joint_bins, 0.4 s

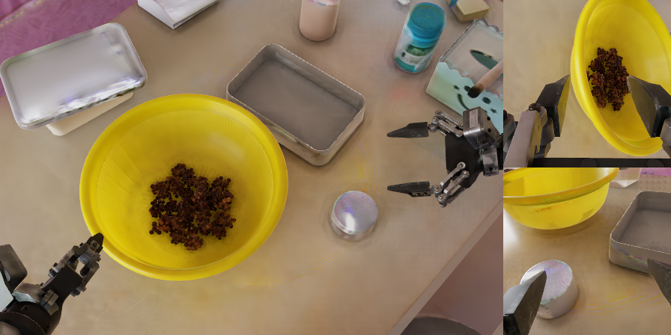R joints -105 56 32 92 21 25 -28, 283 -241 88, 74 57 -37, 61 -79 0, 88. L joints 55 -39 -3 -99 -83 40 0, 460 164 160, 43 -61 -66, -20 -78 59, 51. Camera 139 200 853, 33 -34 -88, -72 -70 0

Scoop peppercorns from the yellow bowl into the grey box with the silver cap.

133 137 118 114 116 145 128 255 98 129 160 137 84 127 88 146
